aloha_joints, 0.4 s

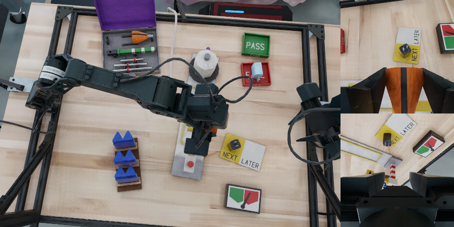R joints 26 45 61 -71 1 1, -81 -287 240, -24 52 -82, -91 -42 0, 41. L joints -9 121 113 -46 -3 0, -73 -83 184, -3 -59 -81, -99 12 -4, 42. Camera -258 27 964, 26 2 -97, 8 -100 0
[-0.150, 2.108, 1.969, -0.805, -0.056, -0.004, 0.53, 0.451, 0.790, 1.071, -1.243, 0.013, 0.018, 0.52]

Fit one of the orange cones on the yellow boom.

[-0.143, 2.345, 2.309, -0.889, -0.040, 0.007, 0.00, 0.451, 0.790, 1.071, -1.243, 0.013, 0.018, 0.53]
